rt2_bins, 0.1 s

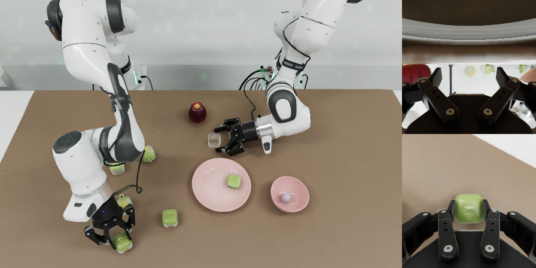R 809 -269 47, 41 24 -88, 50 -87 0, 45. L 439 24 17, 0 -92 -40, 100 0 0, 88. Camera 1042 -65 880, -59 3 -81, 3 100 2

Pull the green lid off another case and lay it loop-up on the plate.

0 128 128 128 126 130 128 196 128 130 129 128 128 128 1
